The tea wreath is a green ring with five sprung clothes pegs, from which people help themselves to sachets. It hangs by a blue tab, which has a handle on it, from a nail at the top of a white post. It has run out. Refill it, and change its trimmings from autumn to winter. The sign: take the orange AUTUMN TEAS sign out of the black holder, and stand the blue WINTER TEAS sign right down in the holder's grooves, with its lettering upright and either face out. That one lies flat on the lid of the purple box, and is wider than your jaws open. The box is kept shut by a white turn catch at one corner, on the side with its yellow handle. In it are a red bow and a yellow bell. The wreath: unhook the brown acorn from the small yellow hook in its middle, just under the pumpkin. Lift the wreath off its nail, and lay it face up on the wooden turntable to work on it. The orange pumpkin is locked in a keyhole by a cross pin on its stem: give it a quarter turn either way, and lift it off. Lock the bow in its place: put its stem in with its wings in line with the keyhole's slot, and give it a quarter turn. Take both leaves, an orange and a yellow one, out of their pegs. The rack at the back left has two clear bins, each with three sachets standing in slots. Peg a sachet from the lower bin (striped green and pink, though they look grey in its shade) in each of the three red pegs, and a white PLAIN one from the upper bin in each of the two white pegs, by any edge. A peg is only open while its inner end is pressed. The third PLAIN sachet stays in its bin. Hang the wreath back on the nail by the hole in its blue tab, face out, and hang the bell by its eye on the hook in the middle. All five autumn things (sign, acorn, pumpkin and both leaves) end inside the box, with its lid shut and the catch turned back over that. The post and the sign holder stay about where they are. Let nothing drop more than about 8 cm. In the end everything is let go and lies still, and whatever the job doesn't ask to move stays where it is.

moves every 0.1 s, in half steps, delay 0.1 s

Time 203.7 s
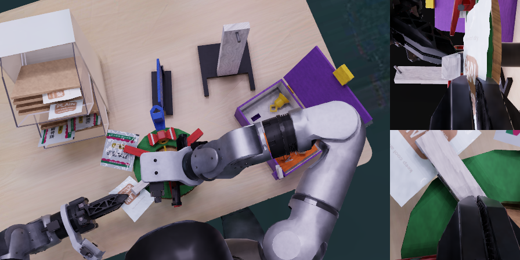C579 R484711268430572500491491599000e551661283 L473715263592502540498600499002e429688210

R524466498498488496500
R535474491497476500500
R549488482499464502500 L500500500500500500519
R556496477502458501500 L500502500500500500519
R557502476502458501500 L480500480500502500514
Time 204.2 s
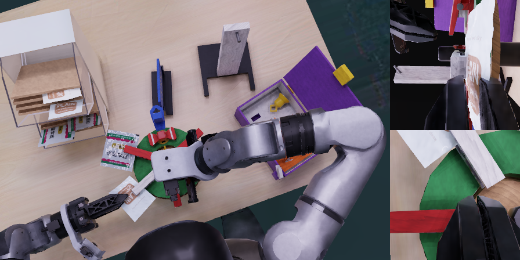C579 R492706268434574489477494597000e557656280 L473715263592502540498600499012e429688210

R552504475503458502500 L461500459
R535524481502470501500 L448502453496496502500
R517540488502484501500 L449502458495492504500
R503534492499494502500 L456500489491480505500
R500516500 L459500517485468509500
